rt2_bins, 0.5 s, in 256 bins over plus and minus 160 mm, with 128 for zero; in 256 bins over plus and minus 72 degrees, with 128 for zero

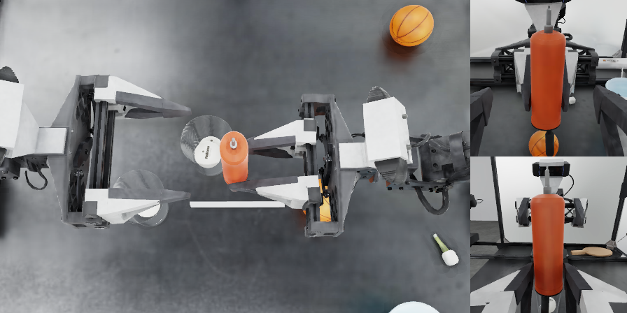R -3 -5 243, -1 100 -1, 100 1 1, 33. L -1 57 291, -1 -100 0, -100 1 0, 80. Camera -153 -6 793, 28 1 -96, 0 -100 -1

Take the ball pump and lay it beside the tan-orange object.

0 128 128 128 128 128 128 255 127 103 129 128 128 128 2
